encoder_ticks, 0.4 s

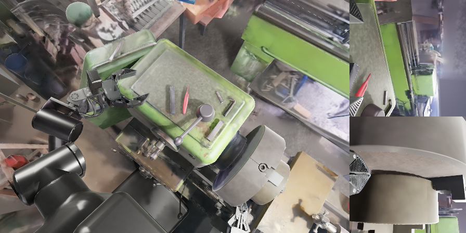R joints 133 -113 -52 -90 -56 -64 -24, 363 -273 -134, 86 44 -27, 43 -90 -8, 0. L joints 22 7 51 -160 26 62 -40, 372 341 134, 93 -25 -28, -26 -97 0, 103. Camera 220 16 794, 20 22 -96, 73 -68 0
3556,764,1459,1028,1412,1314,1773,0,2301,2130,2633,225,2345,2751,1589,103

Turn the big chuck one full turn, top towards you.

3564,749,1456,1043,1407,1308,1771,0,2301,2130,2633,225,2345,2751,1589,103
